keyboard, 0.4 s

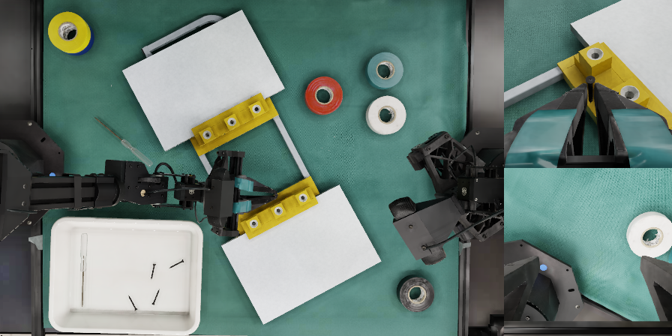R 287 665 -36, -6 100 -1, -55 -2 84, 70. L 48 810 -65, 92 38 -7, -8 0 -100, 5. Camera 884, 2 100 -2, 100 -2 0

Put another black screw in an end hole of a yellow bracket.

R> x1 L> r1 x5
